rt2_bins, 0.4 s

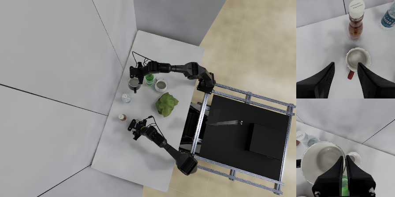R 522 -129 232, 56 15 -81, 36 -93 8, 6. L 400 202 163, 46 5 -89, -17 -97 -14, 46. Camera 313 180 1351, 6 -17 -98, -95 -32 -1

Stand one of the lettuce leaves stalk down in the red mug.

0 105 168 118 124 134 149 255 108 108 133 136 133 92 117
